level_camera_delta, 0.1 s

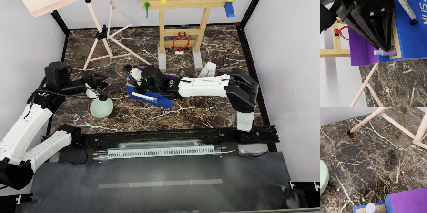R -143 713 427, -78 45 44, 48 -3 88, 8. L -243 657 394, 74 46 49, -24 86 -44, 30. Camera 878, -1 92 38, 100 1 0

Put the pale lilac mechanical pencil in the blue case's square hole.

R500500500500500500513 L500500500500500500499
